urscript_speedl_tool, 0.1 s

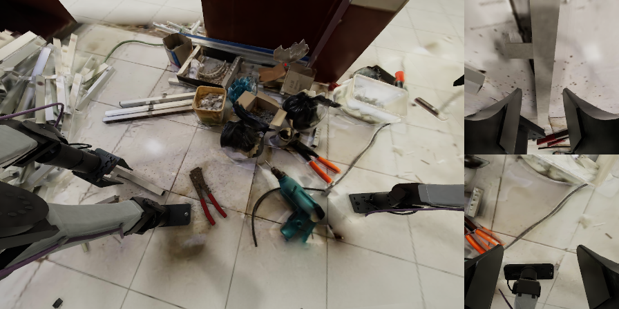R 600 210 277, -1 87 48, 100 -1 4, 87. L -387 485 95, 0 100 -1, 40 1 92, 49. Camera 526, 3 94 35, 100 -3 0

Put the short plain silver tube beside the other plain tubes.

speedl(in_tool([0.000, 0.000, 0.000, 0.00, 0.00, 0.00]), a=5) # right
rq_move(0) # right
speedl(in_tool([-0.002, -0.001, 0.017, 0.00, 0.00, 0.00]), a=5) # left
rq_move(110) # left
